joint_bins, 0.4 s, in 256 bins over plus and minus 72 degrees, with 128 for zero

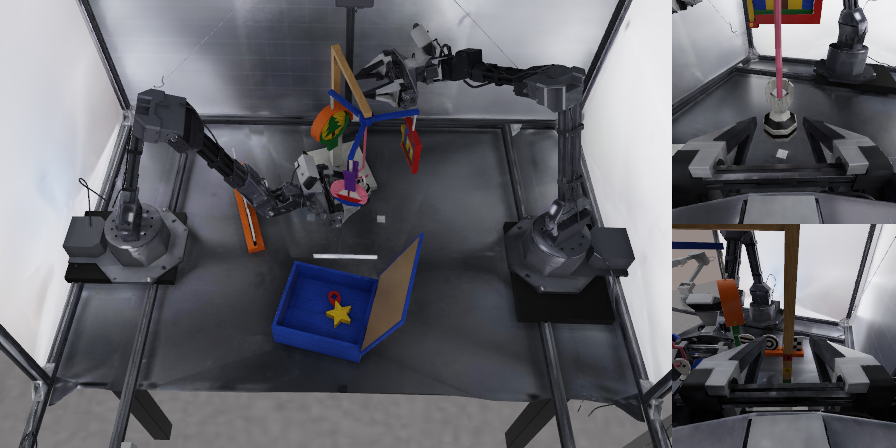R joints -57 24 7 97 78 -125, 297 -32 262, -33 94 1, 94 33 4, 50. L joints 6 20 42 -14 -55 7, 98 -31 131, 31 -94 -14, -95 -31 -1, 54. Camera -742 4 1206, 57 1 -82, 3 -100 0

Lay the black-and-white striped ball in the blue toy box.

128 128 128 128 128 128 226 128 128 128 128 129 128 136
